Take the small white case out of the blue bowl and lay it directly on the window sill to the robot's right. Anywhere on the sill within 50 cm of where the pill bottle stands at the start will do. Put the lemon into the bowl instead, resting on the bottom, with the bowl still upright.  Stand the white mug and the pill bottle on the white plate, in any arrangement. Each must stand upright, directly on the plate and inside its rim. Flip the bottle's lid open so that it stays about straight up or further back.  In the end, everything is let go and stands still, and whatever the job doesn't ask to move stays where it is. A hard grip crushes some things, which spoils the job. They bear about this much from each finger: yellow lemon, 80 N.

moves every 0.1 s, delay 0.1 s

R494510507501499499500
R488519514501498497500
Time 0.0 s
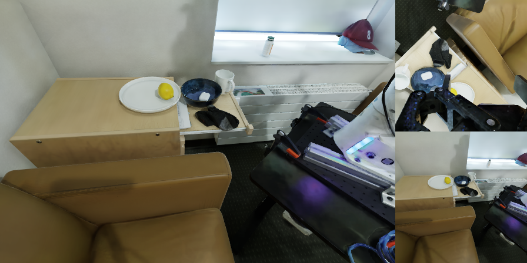C546 R559504366474595484447472420085e673451308

R477537527503496495500
R468551538504494492500
R462562546505493490500
R458567550505492489500
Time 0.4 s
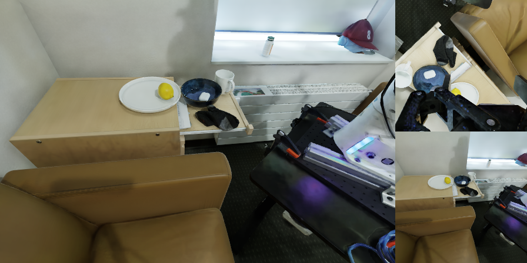C546 R554513373478597486448476418085e666446313

R455568551505491488500
R453565553505491488500
R452563554505491488500
R451563555506491488500
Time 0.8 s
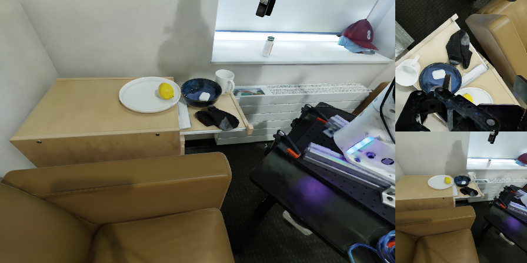C546 R543534387489599490451486414085e645436327

R451565556506491489500
R451566556505491489500
R454568554505492489500
R455570552505492490500
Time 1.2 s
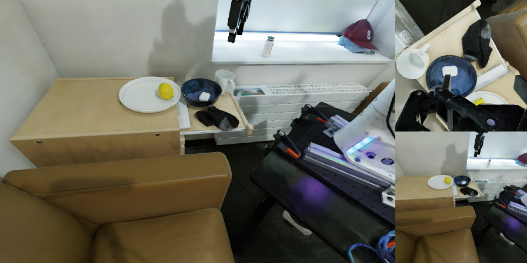C546 R533551399500600494457495410085e624435342

R458572548503495493500
R461572543502497496500
R466571539
R470570537
